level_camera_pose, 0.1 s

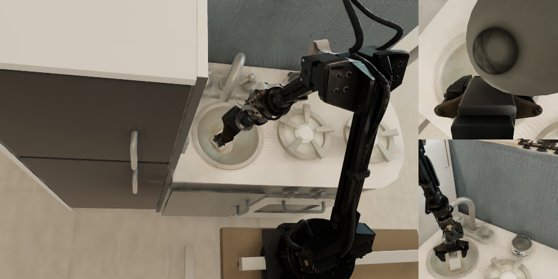R 177 697 287, -13 98 11, 71 1 71, 56. Camera 701, 18 92 35, 98 -19 0
R544674322487598511571501571056

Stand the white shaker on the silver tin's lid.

R544674322487599511570501572049
